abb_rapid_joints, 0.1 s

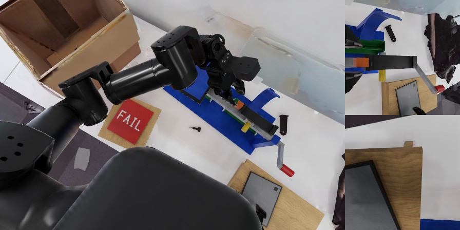R joints -9 -75 94 -132 -18 56 -41, 120 -327 78, 50 -9 -86, 85 -14 51, 107. L joints -32 18 -44 -100 -12 42 -77, 423 -64 300, -11 -70 -71, -99 17 -1, 35. Camera 159 20 966, 17 9 -98, 47 -88 0
T_ROB_R: MoveAbsJ [-8.6,-74.6,94.2,-132.0,-18.2,56.2,-40.8], vmax, fine, tool0;
T_ROB_R: g_MoveTo 106.7;
T_ROB_L: MoveAbsJ [-32.0,17.8,-44.0,-100.3,-11.7,42.0,-76.9], vmax, fine, tool0;
T_ROB_L: g_MoveTo 35.2;

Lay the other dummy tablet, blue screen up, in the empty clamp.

T_ROB_R: MoveAbsJ [-9.6,-72.9,93.7,-128.6,-18.0,54.7,-38.8], vmax, fine, tool0;
T_ROB_R: g_MoveTo 106.0;
T_ROB_L: MoveAbsJ [-31.1,15.7,-45.7,-97.4,-12.4,40.4,-74.7], vmax, fine, tool0;
T_ROB_L: g_MoveTo 36.2;
